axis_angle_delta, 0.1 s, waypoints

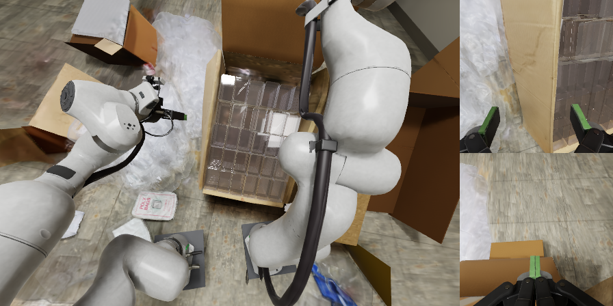R 746 -455 876, 72 -20 -67, -27 -96 0, 0. L 509 134 574, 42 -48 -77, -44 -85 29, 90. Camera 74 -2 1110, 42 -10 -90, -12 -99 6

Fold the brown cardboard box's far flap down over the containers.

right position: -0.2 0.1 0.0; rotation: 0.08 0.47 0.88 0.9
left position: 0.1 0.0 -0.2; rotation: 0.88 0.17 0.44 0.7; gripper: 9.0
